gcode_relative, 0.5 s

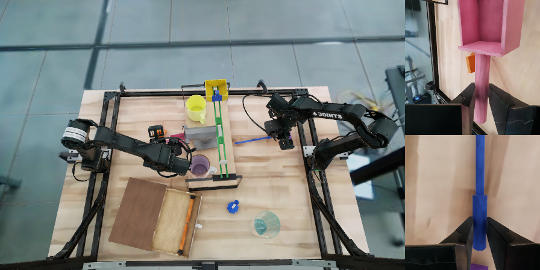R 128 -303 37, -3 15 -99, 98 18 0, 13. L 71 196 108, 70 14 -70, -70 -9 -71, 14. Camera -304 5 1036, 40 1 -92, -1 -100 -2

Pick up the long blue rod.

T1 G91 G1 X0.8 Y0.1 Z-4.0 A0.1 B0.1 C0.1 S0.0
T2 G91 G1 X0.0 Y0.0 Z0.0 A0.0 B0.0 C0.0 S0.0
